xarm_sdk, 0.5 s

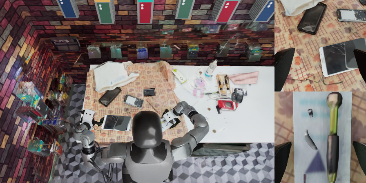R 230 -144 12, -28 45 -85, 86 51 -1, 82. L 218 287 173, 75 -28 -60, -35 -94 -1, 82. Camera -127 40 1065, 49 1 -87, -1 -100 -2
right.set_servo_cartesian([230.0, -144.3, 12.2, -179.2, -32.1, 120.3])
right.set_gripper_position(850)
left.set_servo_cartesian([218.5, 286.5, 173.2, -179.3, -53.2, -21.1])
left.set_gripper_position(850)

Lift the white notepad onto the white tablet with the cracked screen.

right.set_servo_cartesian([234.0, -144.6, 16.4, -179.7, -32.0, 120.1])
right.set_gripper_position(737)
left.set_servo_cartesian([218.5, 286.6, 173.3, -179.2, -53.3, -21.1])
